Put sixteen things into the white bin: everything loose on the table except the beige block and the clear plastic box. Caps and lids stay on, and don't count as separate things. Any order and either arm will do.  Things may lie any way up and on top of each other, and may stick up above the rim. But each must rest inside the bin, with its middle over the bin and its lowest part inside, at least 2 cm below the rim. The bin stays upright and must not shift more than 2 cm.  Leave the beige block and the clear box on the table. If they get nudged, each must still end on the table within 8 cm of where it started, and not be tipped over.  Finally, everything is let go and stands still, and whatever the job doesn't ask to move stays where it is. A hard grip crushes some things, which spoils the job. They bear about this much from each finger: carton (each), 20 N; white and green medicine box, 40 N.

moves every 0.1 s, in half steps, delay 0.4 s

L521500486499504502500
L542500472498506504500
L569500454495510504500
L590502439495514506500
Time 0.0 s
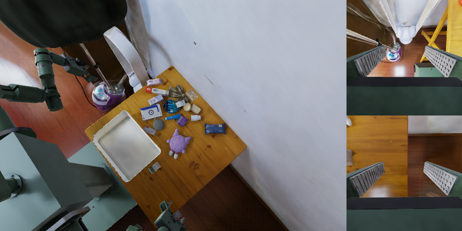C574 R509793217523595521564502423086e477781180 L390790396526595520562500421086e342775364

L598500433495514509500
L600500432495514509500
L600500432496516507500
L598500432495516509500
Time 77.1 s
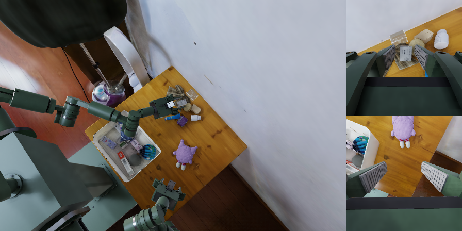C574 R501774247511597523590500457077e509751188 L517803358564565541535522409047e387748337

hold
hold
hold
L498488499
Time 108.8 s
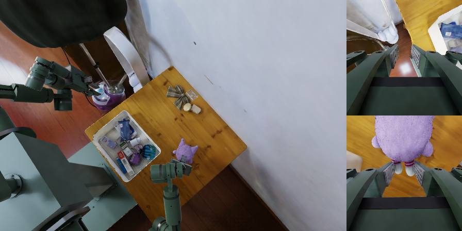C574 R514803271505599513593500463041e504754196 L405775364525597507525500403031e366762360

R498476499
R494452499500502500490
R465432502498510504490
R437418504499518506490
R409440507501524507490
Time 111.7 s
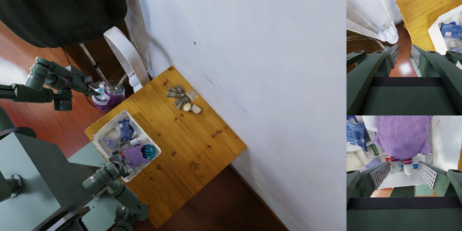C574 R438797273488598514544517412065e466768218 L405775364525597507525500403031e366762360

R505476498 L524504506499500497500
R508454497501498498500 L549510510501502494500
R539438486501488494500 L579518516504502488500
R568426472501480489500 L605526523504502484500e464504540
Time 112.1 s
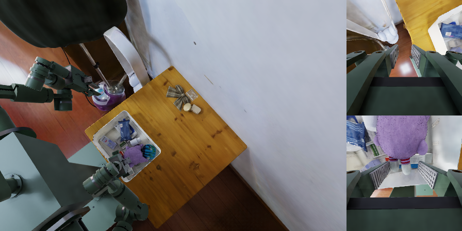C574 R438797273488598513544517412065e466767219 L405775364525597507525500403031e365763361

R589444467503474486500 L611528526504502484514e470502532
R603466461502470483500e589468481 L612528527504504484514
R611478456502472483500e600474459 L615528526504504484523
R615484456505472482500 L614528523502502483516
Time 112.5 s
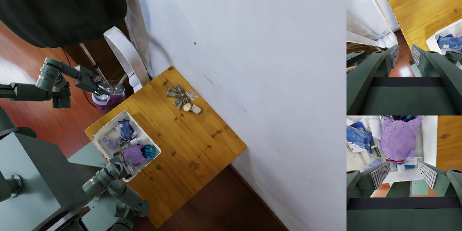C574 R447784269492599512552515416065e471762222 L423778367535593507523499403031e362763365

R613488455506470483500 L614528523503502481523
R612488454506470483500 L614528523505502482516
R609488455506472483500e578484410 L614530523502502483511
R606488456507472486500e572484400 L616528524502502483500
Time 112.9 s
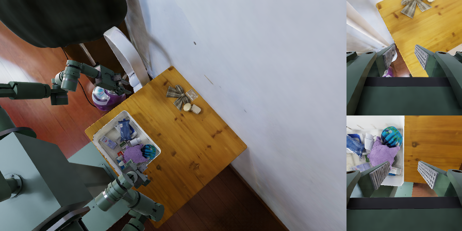C574 R471778259502599514572509432065e488756216 L450784372548587508520498402054e359763368

R582490464506480489500 L616526524502502483500
R555494477504488493500 L617526522502504483500
R526498489502492496500 L613526520502504483500
R506500497 L611526521502502483500
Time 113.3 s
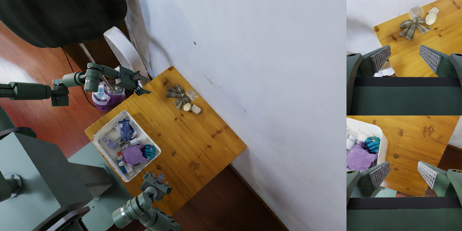C574 R495775250509597521588502452065e503754200 L477790378561579510519498402068e362762366

L582520515501500489500
L554512510501500494500
L529504506
L506500501
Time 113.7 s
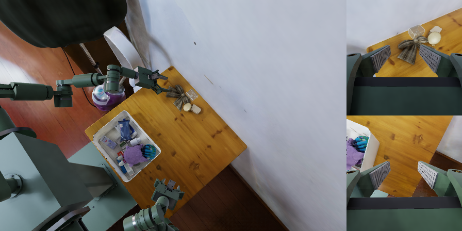C574 R501775247511597523590500457065e507753191 L500795382570571509516497401068e368759364

hold
hold
hold
L507522499
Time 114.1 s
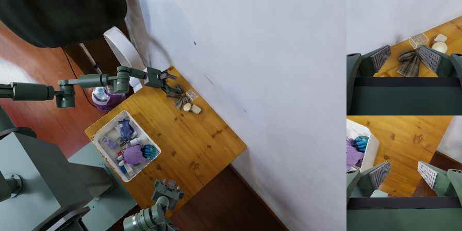C574 R501775247511597523590500457065e507753191 L510797384573567509516497401068e373754362

L516544499
L519554498
L520556501
L515542501
L509526500
L501510503500498500488
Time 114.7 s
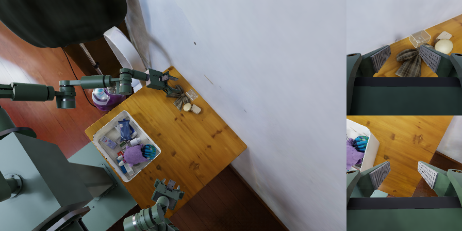C574 R501775247511597523590500457065e507753191 L512804384574567509515497401068e374753360

L493500505500498500488
L490498502500500500477
L488498498500500500487
L486498497500500500481
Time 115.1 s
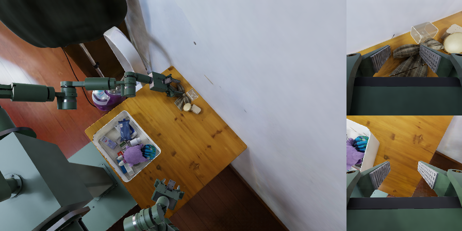C574 R501775247511597523590500457065e507753191 L515811384574567510516497401067e377752359

L484500496500500500485
L482502495500500500477
L483504494499500502484
L490502497500500500471
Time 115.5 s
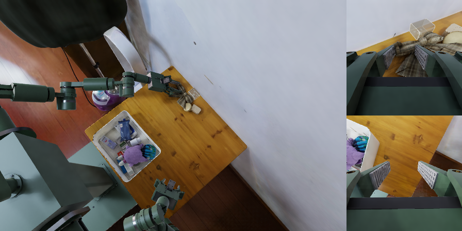C574 R501775247511597523590500457065e507753191 L513810384574567510516497401044e374755359

L498502499500500500477
L500502500500500500483
L500500500500500500483
L498500499500500500483
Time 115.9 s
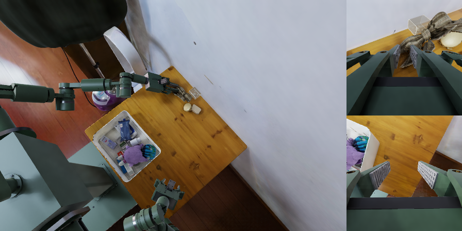C574 R501775247511597523590500457065e507753191 L510811383574567510516497401021e372758359

L495482497
L492466494
L488446489
L484432487
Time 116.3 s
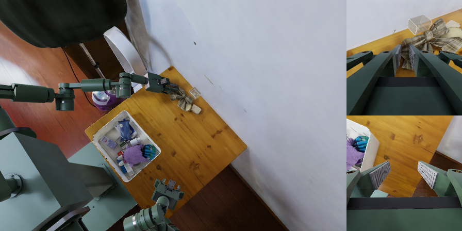C574 R501775247511597523590500457065e507753191 L510811383574567510516497401018e371758359

L489446490
L493460492
L496478495
L500494500
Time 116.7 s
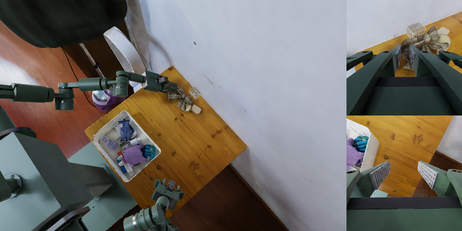C574 R501775247511597523590500457065e507753191 L507800381574567510516497401018e370759360

hold
hold
hold
hold
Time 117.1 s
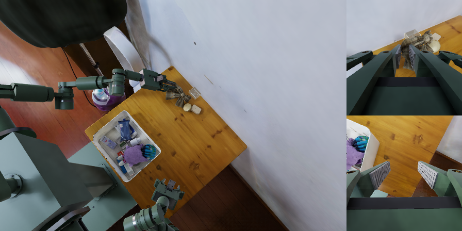C574 R501775247511597523590500457065e507753191 L506795380574567510516497401018e370759361

hold
L500476500
L500452500
L500418500
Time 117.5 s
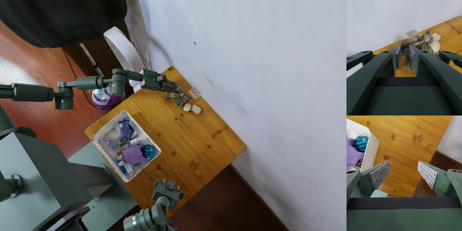C574 R501775247511597523590500457065e507753191 L506795380574567510516497401018e370758361

L499392497
L483390480503510499490
L465396464504518500490
L441428445507526499490
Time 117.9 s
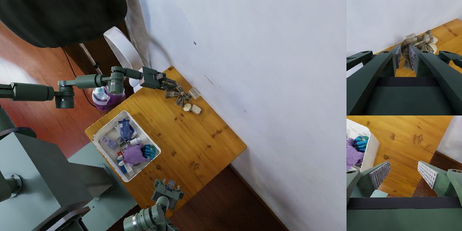C574 R501775247511597523590500457065e507753191 L505784380573567510516497401019e372755363

L423458427508534497490
L417478421509536500490
L415482420509538500490
L415482420508538497490
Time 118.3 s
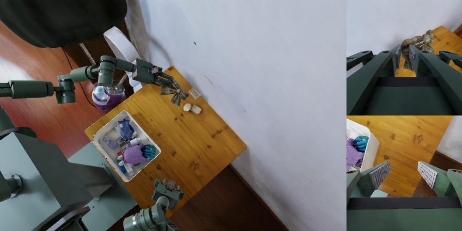C574 R501775247511597523590500457065e507753191 L497763372574567502502500400019e372750367

L415482420508536497490e472522506
L415482420508538497490e478518504
L415482420509538496490
L414482422507536495490
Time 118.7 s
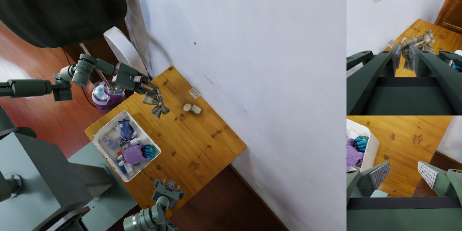C574 R501775247511597523590500457065e507753191 L478758353573567484473507404019e365755372

L415482420507536495490
L415482420507538495490
L415482420507538495490
L415490420505536494490
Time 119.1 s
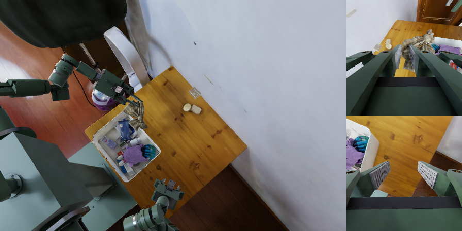C574 R501775247511597523590500457065e507753191 L461755337568566470450513415019e360758373

L415500420506538492490
L437548443505528494490e465550473
L460592464502516496490e433578456
L477612479499508502490
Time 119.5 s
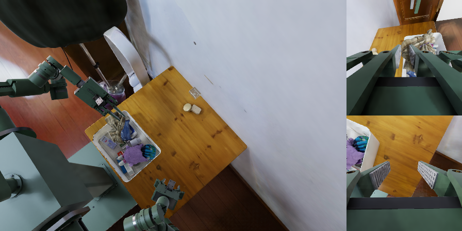C574 R501775247511597523590500457065e507753191 L439751317559565452426521436019e356761373

L494620495
L496606498
L495592497
L496568498
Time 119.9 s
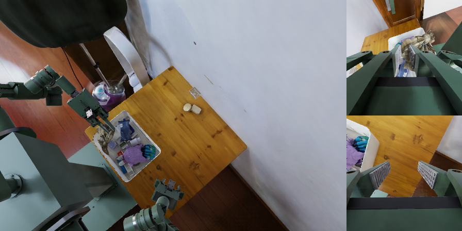C574 R501775247511597523590500457065e507753191 L430764308554565446418525449019e347770369

L496550500
L499538502
L500530500
L498516499500500500538
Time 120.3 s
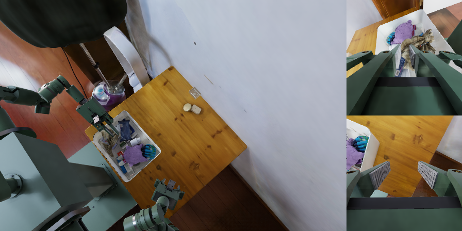C574 R501775247511597523590500457065e507753191 L430787307553565445417524449019e330781361

L498504499500500500538
L500500500500500500533
L500498500500500500514
hold
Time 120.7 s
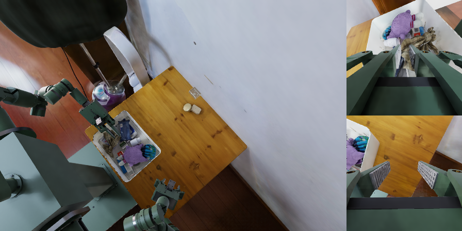C574 R501775247511597523590500457065e507753191 L430793307553565445417524449020e326783359

hold
hold
hold
hold
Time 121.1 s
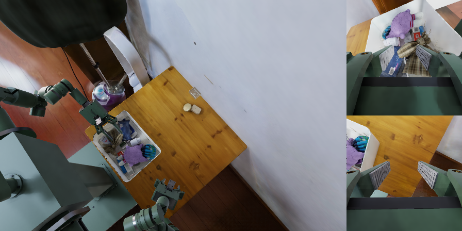C574 R501775247511597523590500457065e507753191 L430793307553565446417524449054e325783359

hold
hold
L514482507500496500500
L528462515497492501500
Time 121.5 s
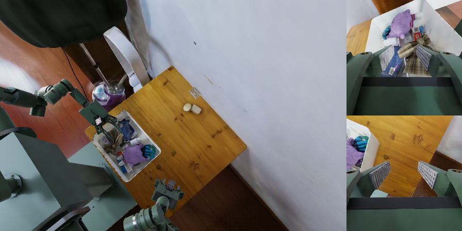C574 R501775247511597523590500457065e507753191 L430793307553565445417524449054e326783359

L568462533495480502500
L602470551494468503500
L612480553494466503507
L616488555494466503507
L615492557492466503511
L615494557492464503508
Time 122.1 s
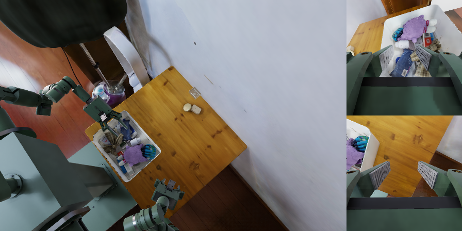C574 R501775247511597523590500457065e507753191 L441786313558565450424521438054e335781359

L614494554492464503511
L614492554492466503508
L615494557490466502506
L616492555491466500500
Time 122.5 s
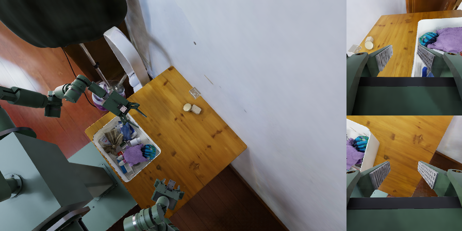C574 R501775247511597523590500457065e507753191 L467784326568564464444515419061e350776355

L614498554491466500500
L614502554491464500500
L600530550494468499500
L589556541494474499500
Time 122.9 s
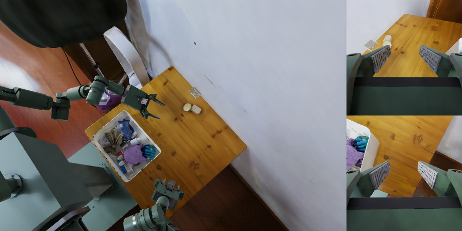C574 R501775247511597523590500457065e507753191 L493783339575563480469507405068e364769350

L551562524496484500500
L517552506
L504532502
L499508502
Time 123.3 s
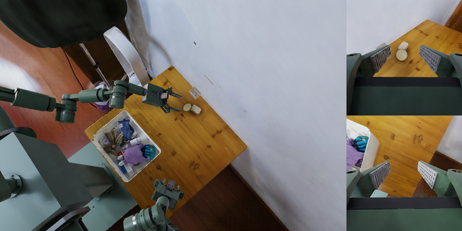C574 R501775247511597523590500457065e507753191 L519790352579562498497500400068e377760344

hold
hold
L507522499
L516546499
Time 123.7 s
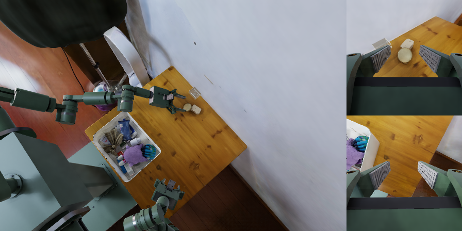C574 R501775247511597523590500457065e507753191 L521797353579561499499500400068e379758342

L519554498
L521556499
L515542501
L511526501
L504512500500498500495
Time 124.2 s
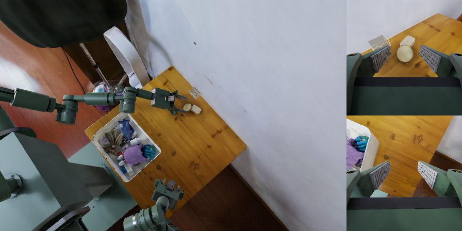C574 R501775247511597523590500457065e507753191 L523803353579561499499500400068e380756342

L500502500500498500495
L500502500500500500495e501496512
L500500500500500500490e500496513
L499500502500500500490
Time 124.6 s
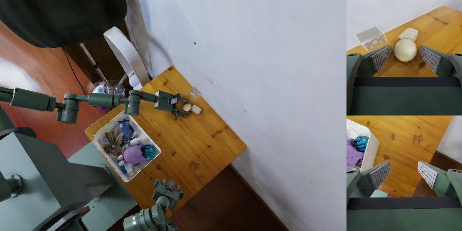C574 R501775247511597523590500457065e507753191 L526811353579561499499500400068e382752342

L500500500500500500490
L500502500500500500490
L500500500500500500490
L500500500500500500490
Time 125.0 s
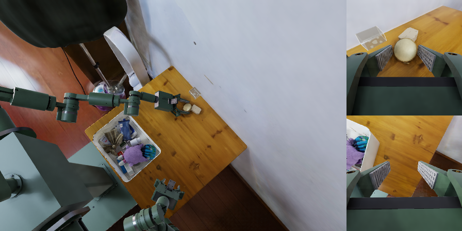C574 R501775247511597523590500457065e507753191 L526811353579561500499500400056e382752343

L500500500500500500490
L500500500500500500495
L500500500500500500495
L500488500500500500495
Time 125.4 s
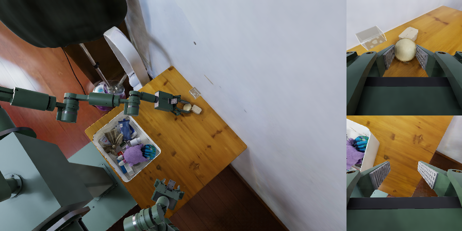C574 R501775247511597523590500457065e507753191 L526812353579561500499500400046e382752343

L500474500500500500505
L500462500
L500456500
L502464501
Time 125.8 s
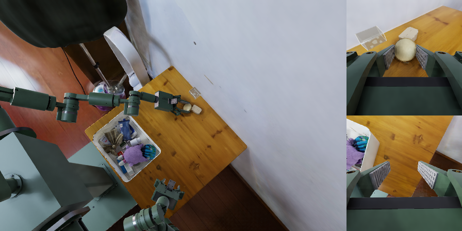C574 R501775247511597523590500457065e507753191 L526810353579561500499500400046e382752343

L502472501
L500484500
L501496498e501496512
Le501496512
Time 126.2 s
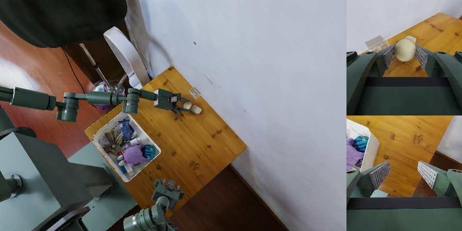C574 R501775247511597523590500457065e507753191 L526803353579561500499500400046e382752344

hold
hold
hold
hold
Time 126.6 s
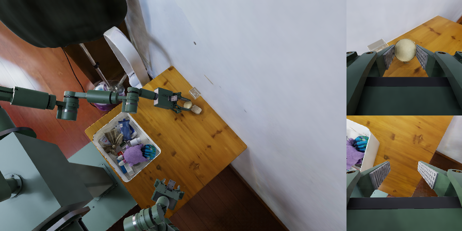C574 R501775247511597523590500457065e507753191 L527800353579561500499500400046e382752345

hold
L493478496499500502500
L488456494499498506500
L453458473496494516500
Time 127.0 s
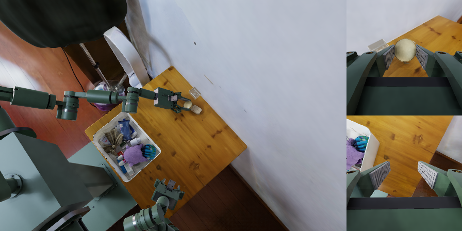C574 R501775247511597523590500457065e507753191 L526800353579561500499500400046e382752345

L418464453493490526500
L405476444490488528500
L401482442489490530500e504498493
L401484442490492528500e504496497
L401482444492492525500
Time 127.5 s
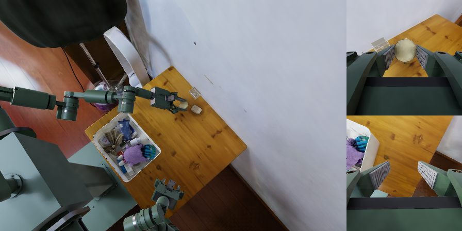C574 R501775247511597523590500457065e507753191 L518793349572569501503498400046e382752345

L401484440492494520500
L401486440492494516500
L401486442494496512500e487522495
L402486441494498511500e485522499
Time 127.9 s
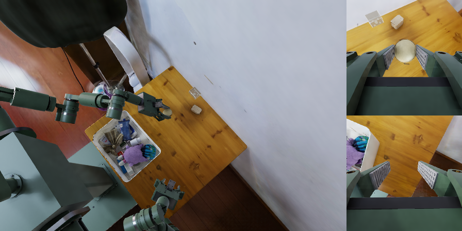C574 R501775247511597523590500457065e507753191 L495789337554584500513492401046e383753342

L402490445495498509500
L403490443496498507500
L430520457
L457550471498500504500
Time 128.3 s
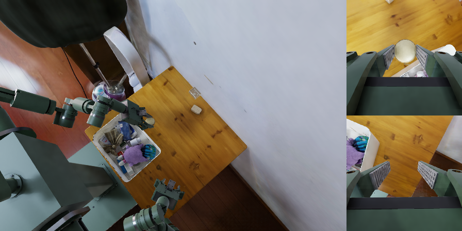C574 R501775247511597523590500457065e507753191 L469786322542591497518489402046e380758337

L475552487
L493544496
L497536501
L497530501
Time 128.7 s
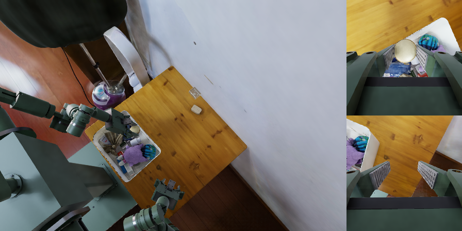C574 R501775247511597523590500457065e507753191 L454788313538592496520488403046e376764333

L498516499500500500517
L500504500500500500517
L500500500500500500513
Le497504487
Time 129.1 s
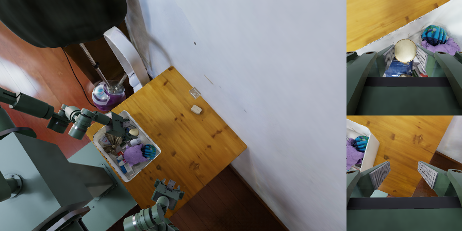C574 R501775247511597523590500457065e507753191 L452797312537593496520487403046e371769333

Le497504487
hold
hold
hold
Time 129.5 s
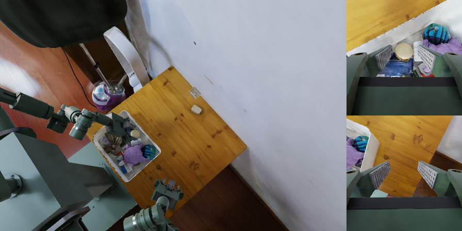C574 R501775247511597523590500457065e507753191 L452798312537593496520487403061e370770334

hold
hold
hold
hold
L497476505
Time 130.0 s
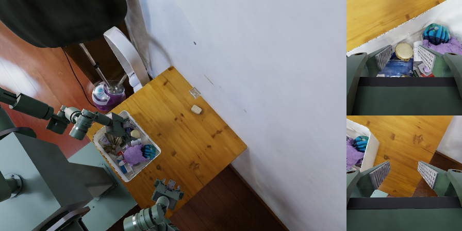C574 R501775247511597523590500457065e507753191 L452798312537593496520487403061e369770332

L494452508
L473434531502500501500
L450424557503498504500
L437442573504498505510
L428462582504498505510
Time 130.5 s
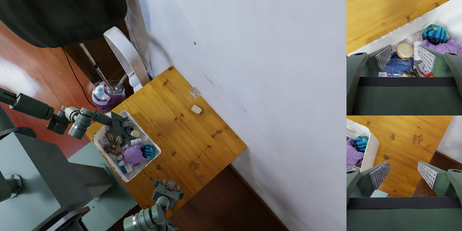C574 R501775247511597523590500457065e507753191 L451793313537593496520487403061e371768333

L424476587504498505515
L420482589504498505511
L420484589506498505515
L422484590506498505511e485494560
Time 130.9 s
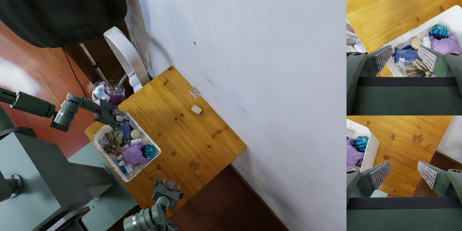C574 R501775247511597523590500457065e507753191 L439782327534594499522491403065e374765336

L424484587503498506508e483492563
L425484588504496505500
L444488565505498503500
L463492542503498504500
